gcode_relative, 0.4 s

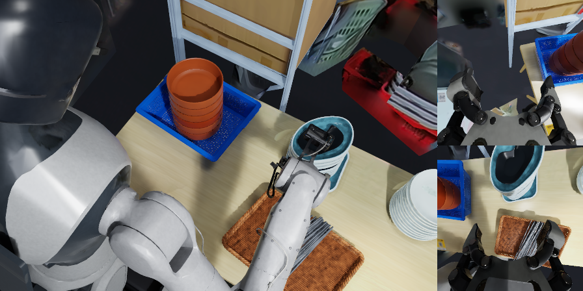R 402 -402 239, 54 10 -83, 1 -99 -11, 121. L 461 350 264, 80 -22 -56, -25 -97 2, 121. Camera -134 -463 1277, 41 25 -88, 52 -85 0

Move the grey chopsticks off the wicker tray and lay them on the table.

T1 G91 G1 X-114.5 Y-60.4 Z-97.3 A-4.6 B23.5 C-16.4 S120.6
